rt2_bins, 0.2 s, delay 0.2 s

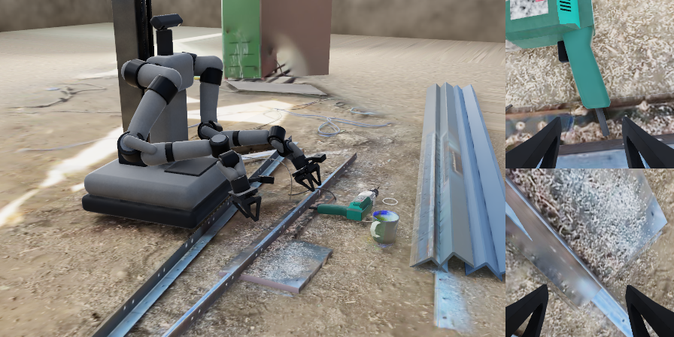R 444 -327 174, 34 -1 -94, 66 -71 25, 66. L 551 116 123, 59 -6 -80, -26 -96 -13, 51. Camera 950 -1722 877, -32 88 -34, 94 34 0

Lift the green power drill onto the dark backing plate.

0 128 128 128 128 128 128 63 129 129 128 122 125 135 105
